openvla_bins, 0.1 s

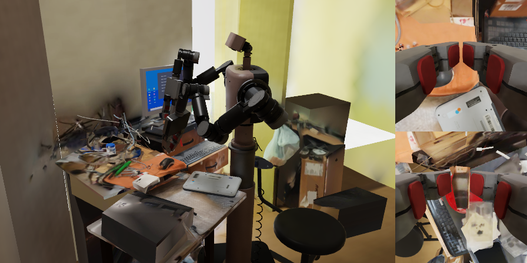R -184 -62 2177, -20 96 21, -50 -29 82, 23. L -158 103 1951, -24 73 64, 68 -34 65, 13. Camera 919, 0 -94 -34

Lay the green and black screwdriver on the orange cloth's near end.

128 128 130 128 128 128 54 128 127 130 128 128 128 31
